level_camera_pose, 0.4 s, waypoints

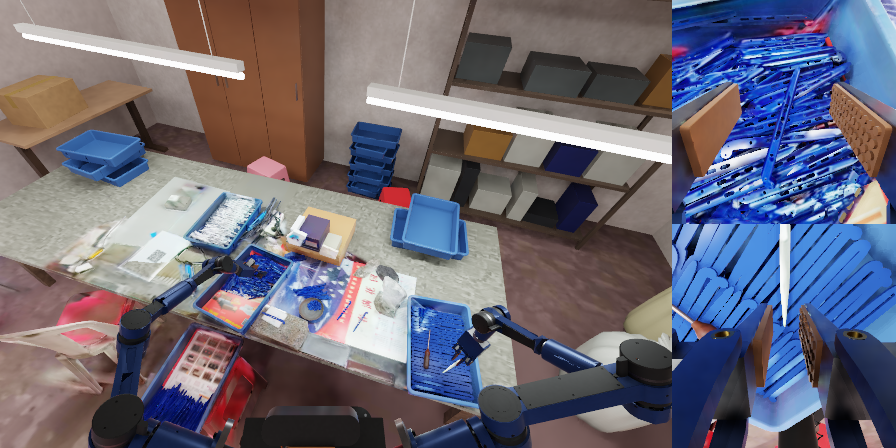R 518 1171 428, -12 99 -7, 50 0 -87, 17. L -336 1200 860, 42 76 50, 77 0 -64, 57. Camera 1298, 2 71 71, 100 -3 0
R629793357488599493550500413017 L416800465542576550577500436057

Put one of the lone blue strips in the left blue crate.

L453799453539582541575498434058
